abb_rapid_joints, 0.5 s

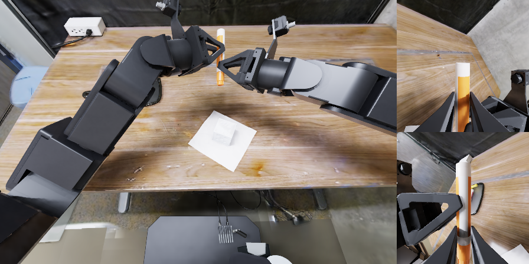R joints -51 44 70 -117 -112 -24 4, 545 -32 191, 55 79 -27, 42 -54 -73, 17. L joints 33 -18 -37 112 78 32 -40, 578 -15 211, 55 -79 -26, -42 -54 73, 19. Torso joints 40. Base. Camera 218 27 463, 50 0 -87, 0 -100 0
T_ROB_R: MoveAbsJ [-51.4,43.6,69.5,-117.4,-112.2,-23.8,4.0], vmax, fine, tool0;
T_ROB_R: g_MoveTo 17.0;
T_ROB_L: MoveAbsJ [32.9,-18.2,-37.1,112.2,78.3,32.2,-39.6], vmax, fine, tool0;
T_ROB_L: g_MoveTo 18.7;
Set_torso [39.9];
Set_base [0.0,0.0,0.0];

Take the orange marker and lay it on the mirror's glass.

T_ROB_R: MoveAbsJ [-51.4,43.6,69.5,-117.4,-112.2,-23.7,4.0], vmax, fine, tool0;
T_ROB_R: g_MoveTo 39.5;
T_ROB_L: MoveAbsJ [32.9,-18.2,-36.9,112.1,78.6,31.7,-39.8], vmax, fine, tool0;
T_ROB_L: g_MoveTo 0.0;
Set_base [-0.1,0.0,0.0];
